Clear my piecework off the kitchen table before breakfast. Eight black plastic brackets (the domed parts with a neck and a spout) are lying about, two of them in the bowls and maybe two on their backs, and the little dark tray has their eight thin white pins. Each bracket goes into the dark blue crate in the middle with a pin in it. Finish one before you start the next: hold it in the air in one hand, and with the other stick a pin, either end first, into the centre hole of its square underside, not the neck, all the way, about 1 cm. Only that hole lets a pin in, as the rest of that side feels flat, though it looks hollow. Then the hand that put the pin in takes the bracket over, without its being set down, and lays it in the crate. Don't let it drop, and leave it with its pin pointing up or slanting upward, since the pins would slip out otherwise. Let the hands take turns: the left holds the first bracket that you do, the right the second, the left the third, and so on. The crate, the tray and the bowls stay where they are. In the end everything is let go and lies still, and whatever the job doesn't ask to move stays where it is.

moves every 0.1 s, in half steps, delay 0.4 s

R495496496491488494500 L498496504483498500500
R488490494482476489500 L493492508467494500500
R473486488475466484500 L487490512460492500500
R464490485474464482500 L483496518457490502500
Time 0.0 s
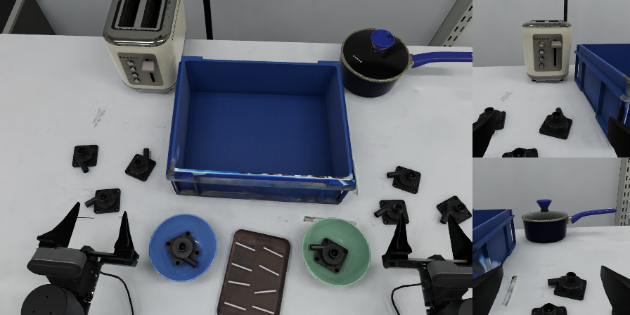C563 R588661303503500600600502497088 L435662307509505599600502491088

R459492478474464482500 L481498522456492501500
R458494474474464485500 L478496524456490501500
R454494469474466485500 L478498524457492500500
R452494469474466482500 L479498526457492500500
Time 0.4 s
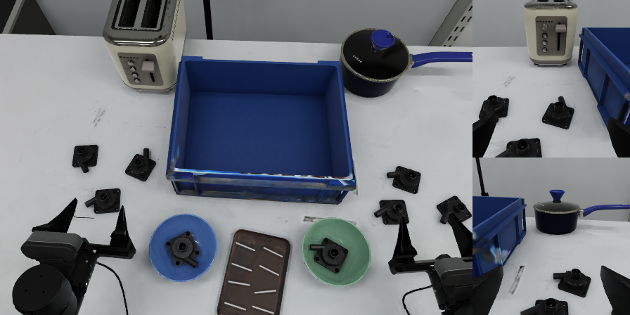C563 R587659302494509599600497507088 L434660308507521598600501493088

R450494467474466482500 L480498523456494501500
R452494466474466482500 L480498520456494501500
R455496466472468483500 L484500515456494501500
R458496467474470482500 L485500514454494502500
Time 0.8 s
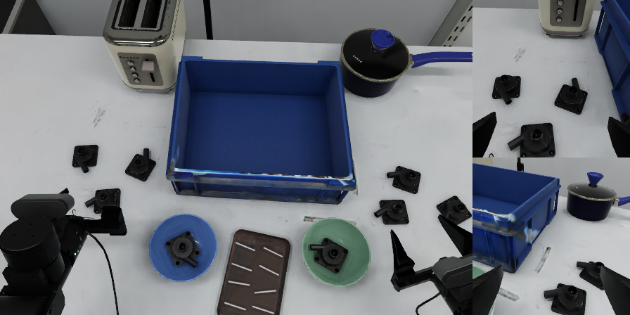C563 R578656298473529592594489531088 L430659313500551586600500500088

R460494467474470482500 L484502509455492504500
R463492468475470484500 L484504505455492504500
R466494468475470484500 L488504501466492501500
R471496472475472484500 L490504500477494500500
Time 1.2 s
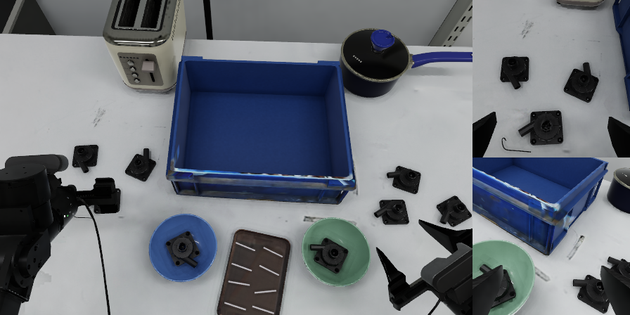C563 R568654293458547578584486553088 L427657318497573569600501504088

R481500482483482488500 L493502498488496501500
R485500484484482489500 L496502501
R485496484484480489500
R485496486486480491500
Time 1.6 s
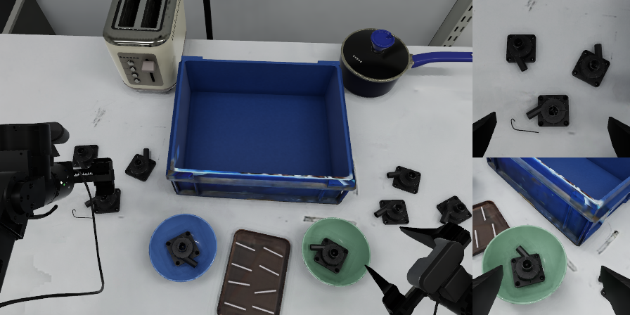C563 R560653289450563560570488571088 L425657319494587549600503507088

R486498485484480489500
R488496484482478489500
R489496486483478490500
R489498486487482492500
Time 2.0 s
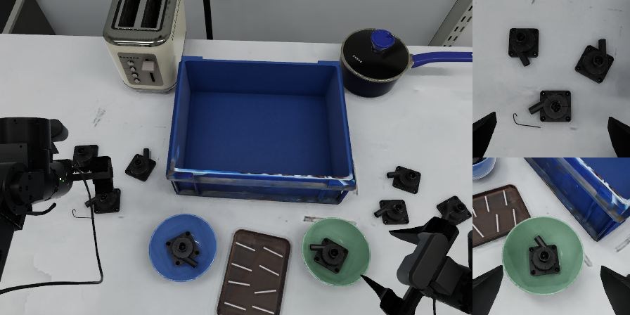C563 R556653286448572546560492580088 L424657319493588546600504508088

R486498485489486496500
R492496489494492499500
R498498494
R499498496
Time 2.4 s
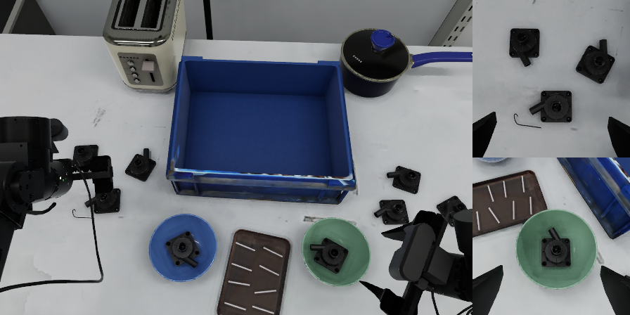C563 R553652285449580532549496587088 L424657319493589546600504509088

R498498497
R499498498
hold
R498498497
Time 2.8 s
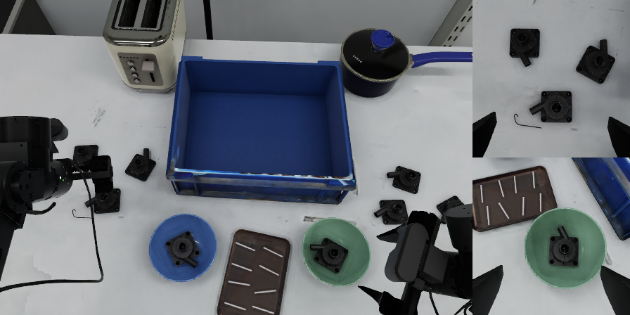C563 R552653283449582527545499589088 L424657319492589546600504509088

R498498497
hold
hold
hold
hold
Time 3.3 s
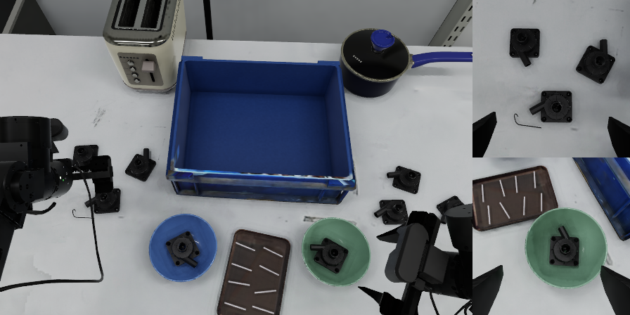C563 R552652283449582527545499589088 L424657319492589546600504509088

R479506498501494502500 L501512502487508500500
R460514497501488502500 L502522503474516502500
R447530500501490502481 L504536502470522503500
R441540502501494502481 L507542500471522502500
R450536503502496503489 L506534501478518501500
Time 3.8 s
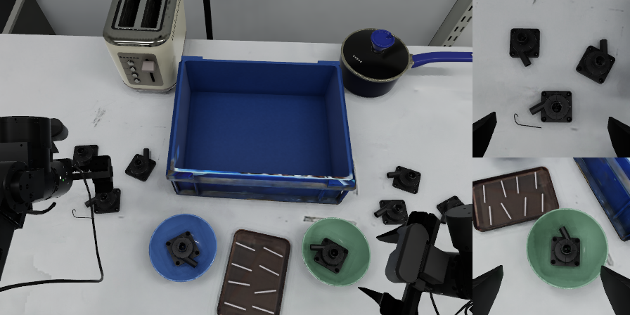C563 R551652283448581526544499590088 L424657319492589545600504508088

R449536506502498503480 L506534501478516501483
R444540505504496502481 L506536501477516502483
R444540505504496502489 L506538501476516501491
R442540506504496502479 L504532499477518500482
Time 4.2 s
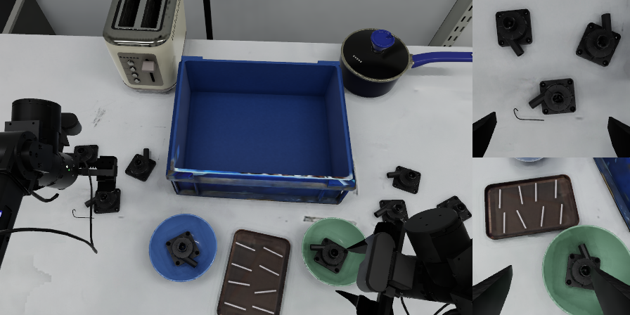C563 R541658281444580520534500594071 L424664320495596529600507496088

R439540506504494505480 L503528498476518501483
R442540503504494505489 L502526496477516502491
R442540503505494504480 L502522493483512500482
R441540504505494504481 L502516493487510500483
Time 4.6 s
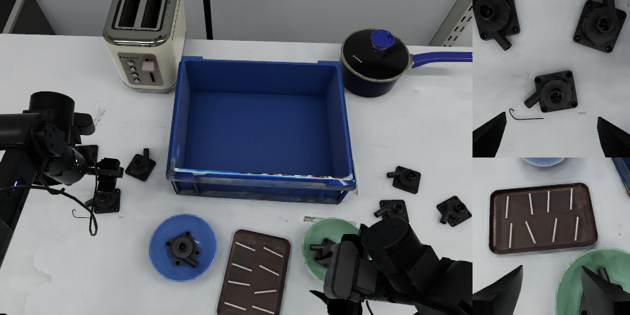C563 R530666280442580517529500596048 L425670321496599516599507487068

R446538505504496505489 L501514494492508499490
R466522508 L501510494494504499500
R473520508504498502500 L502506496
R475524506504496502500 L502504496
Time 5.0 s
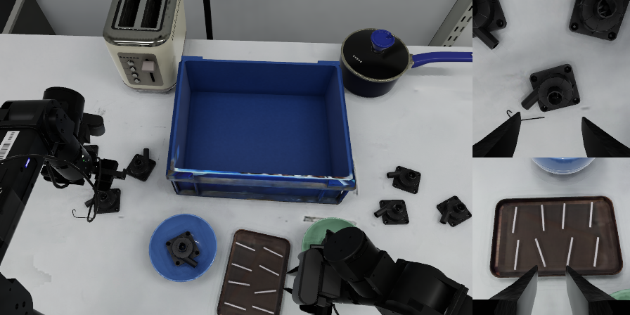C563 R519674278440579514522500598021 L425674321495600504597505478044

R478528504 L502504496
R481522504504496502500 L502502496
R484516505 L502502496
R490510503 L502502496
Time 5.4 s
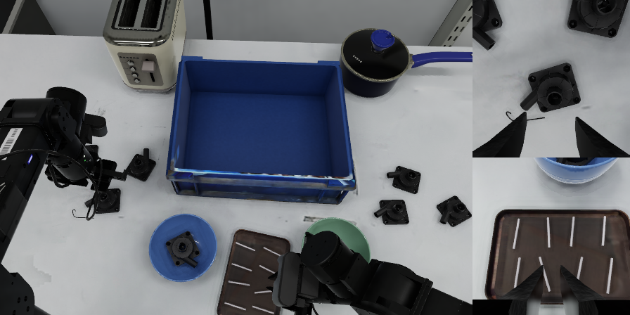C563 R512679278438577512519500598015 L425675321496600502597505476039

R491510502501498502500
R492514503
R492518503
R492516503503498500500
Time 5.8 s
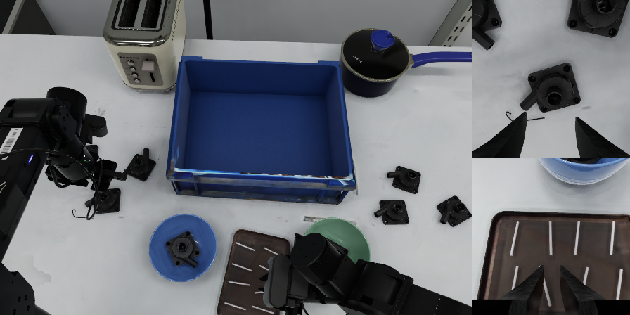C563 R509683279437577511517499599015 L425676321496600502597505476039

R492514503
R494508502
R498506501
R500504500
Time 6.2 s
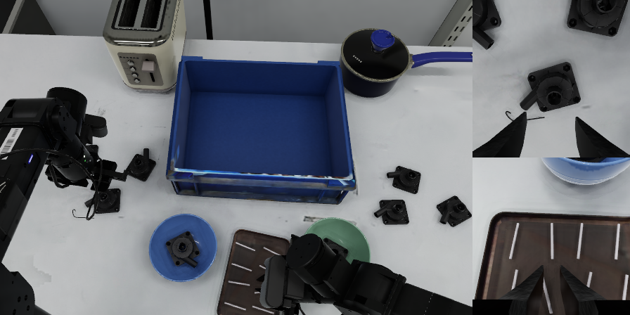C563 R507685279437577510515500599015 L425676321496600502597505476039

R501504502
R500504503
hold
hold
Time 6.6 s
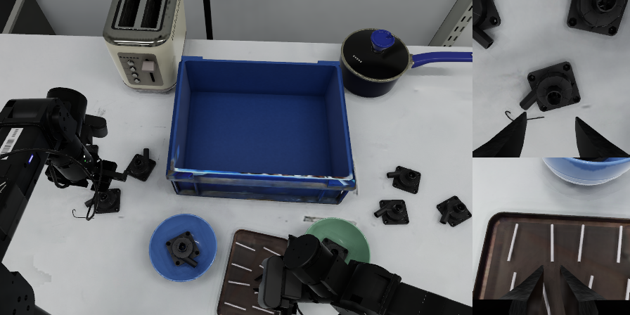C563 R506686279437577510515499599015 L425676321496600501597505476039

hold
hold
hold
R488504504 L500518500
R475506506 L500534500
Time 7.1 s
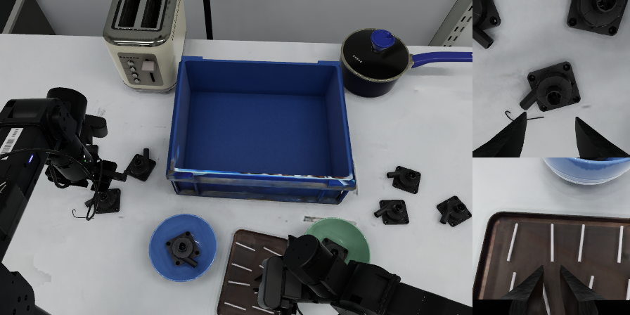C563 R506686279436576510514499599015 L425676321496600501597505476039

R478502504 L500526503
R479500506 L500522507
R481504504 L502524506
R481506504 L501526504504500499500
R484504505 L499520506
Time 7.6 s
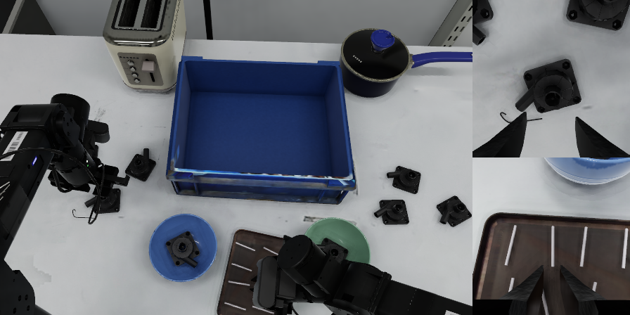C563 R504688279437577510514499599015 L425680320496600500597504476039

R486502505 L500514507
R488502504 L502512506
R492506503 L502514506
R496508501 L502516506
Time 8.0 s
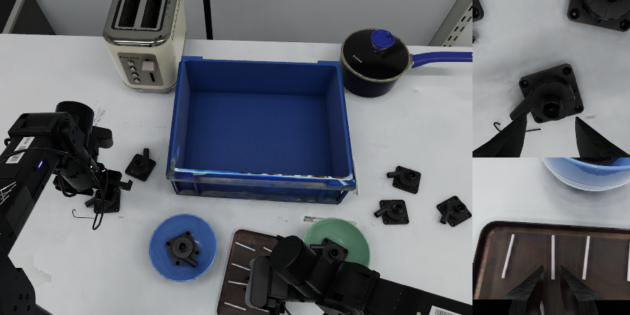C563 R502690279437577510514498599015 L425684320496600500597504476039

R498512501 L502514506
R502512499 L501508504
R505510496 L501502504
R508512497 L501500504
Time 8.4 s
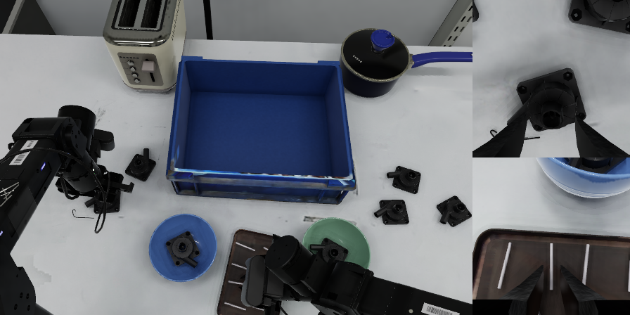C563 R499690280436576511514498599015 L425687320496600501597505475039

R508512497 L501500504
R508510497 L502500503
R508510497
R506510495498500497485 L501500502502500499462
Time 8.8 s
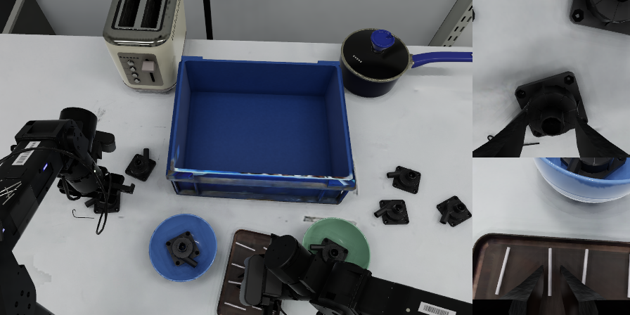C563 R499690281435575511514498599015 L425688320496600501597505475039

R505510496498500497485 L500500500502500499462
R508510504501502494495 L500500500502500499477
R508508504 L500500500500500500484
R508508504 L500500500500500500484
R508508504 L500500500500500500484
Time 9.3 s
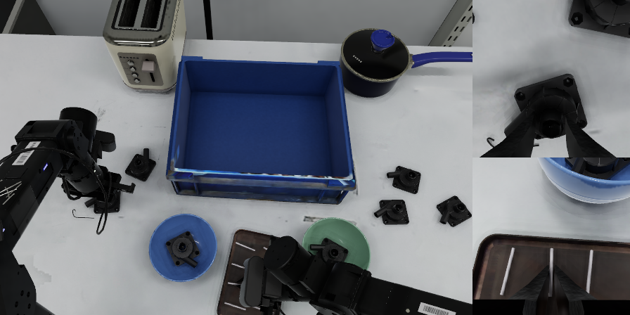C563 R498690279434575509513499599003 L425689321496600502597504476020

R508508504
R508508504
R508508507
R508508507
R508508504
R508508504
R509508506
R509508506
R508508504
R508508504
R508508504
R508508504
R509508506
R499498508503504498499 L500486500502502496490
R489488508504504502499 L502474499507504492490
R488474511506504505499 L509460496516510485490
R487460512507502510499 L517454492523516478490
R491438514505492514499 L532452486527520472490
R490416513502480519499 L544450485528520471490
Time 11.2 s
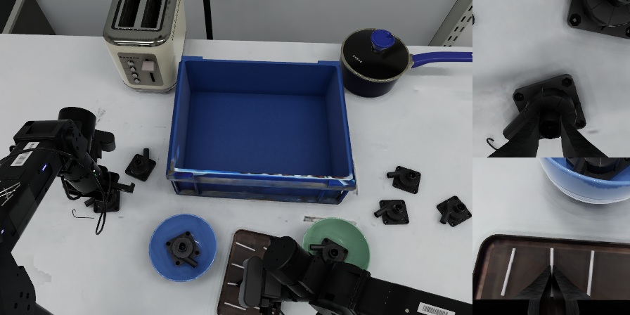C563 R498690279435575510513499599002 L426687321498600504597503475017

R499410518500476517499 L546460485525518474490
R508412521501476514499 L542472486522516479490
R514414525501476514499 L541478484520514480490
R505438514501482512499 L527484492513510488490
